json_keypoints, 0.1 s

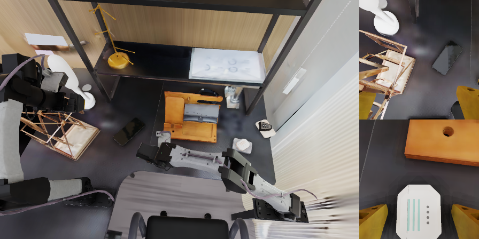R 230 100 18, 57 4 -82, 8 -100 1, 75. L 268 442 310, 46 -1 -89, 0 -100 1, 94. Camera -87 14 842, 51 3 -86, 6 -100 0
{"right": {"points": [162.1, 95.2, 117.0, 225.9, 147.4, 17.7, 233.8, 52.7, 18.5]}, "left": {"points": [213.1, 443.1, 416.4, 268.1, 384.6, 310.5, 268.1, 498.5, 308.9]}}

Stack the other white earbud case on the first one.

{"right": {"points": [162.1, 95.2, 116.5, 226.1, 144.8, 17.2, 233.6, 55.0, 18.0]}, "left": {"points": [213.1, 443.1, 416.5, 268.1, 384.5, 310.7, 268.2, 498.5, 309.1]}}
